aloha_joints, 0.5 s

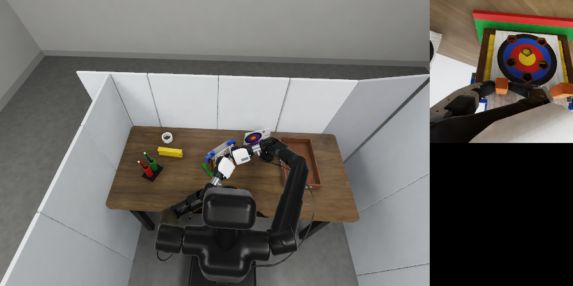R joints -80 -33 106 35 -82 0 -69, 517 -56 139, 62 45 -65, -64 77 -7, 16, tips -5 125 180, -4 159 176, -14 122 115, -33 124 111, -52 127 109. L joints -18 8 -48 -28 120 5 -45, 443 6 161, 77 16 -62, 51 -75 43, 31, tips 9 117 181, 8 167 177, 17 124 115, 36 124 110, 55 128 108. Camera -186 30 1253, 57 1 -82, 1 -100 -1
[-0.319, 0.146, -0.837, -0.489, 2.091, 0.079, -0.793, 0.30, 0.009, 0.117, 0.181, 0.008, 0.167, 0.177, 0.017, 0.124, 0.115, 0.036, 0.124, 0.110, 0.055, 0.128, 0.108, -1.402, -0.568, 1.847, 0.619, -1.425, -0.006, -1.210, 0.15, -0.005, 0.125, 0.180, -0.004, 0.159, 0.176, -0.014, 0.122, 0.115, -0.033, 0.124, 0.111, -0.052, 0.127, 0.109]

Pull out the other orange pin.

[-0.303, 0.150, -0.810, -0.448, 2.081, 0.087, -0.742, 0.36, 0.009, 0.117, 0.181, 0.008, 0.167, 0.177, 0.017, 0.124, 0.115, 0.036, 0.124, 0.110, 0.055, 0.128, 0.108, -1.402, -0.568, 1.847, 0.619, -1.425, -0.006, -1.210, 0.00, -0.005, 0.125, 0.180, -0.004, 0.159, 0.176, -0.014, 0.122, 0.115, -0.033, 0.124, 0.111, -0.052, 0.127, 0.109]
